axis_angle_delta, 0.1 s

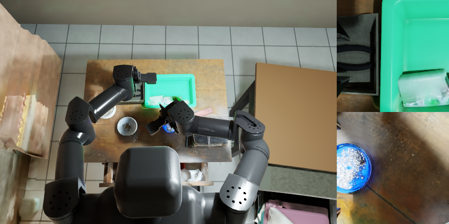R 378 -69 38, 0 0 -100, 81 59 0, 101. L 553 123 36, 0 0 -100, -100 -3 0, 50. Camera 57 -42 1259, 30 -1 -95, -1 -100 1

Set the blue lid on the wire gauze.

right position: 0.0 -0.1 -2.0; rotation: -0.15 0.29 0.94 0.9
left position: 0.6 1.5 5.1; rotation: 0.01 0.00 1.00 4.6; gripper: 5.0
